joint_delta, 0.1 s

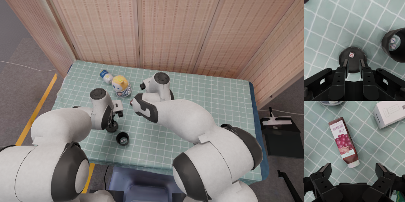R joints 43 16 -18 -125 19 149 -63, 541 15 138, 13 16 -98, 49 -87 -8, 85. L joints 3 2 -4 -150 0 152 24, 434 236 89, 0 0 -100, -95 -32 0, 23. Camera 63 7 1041, 48 -1 -88, 3 -100 2

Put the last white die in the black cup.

R500500500500500500500501 L501524501503506520508500
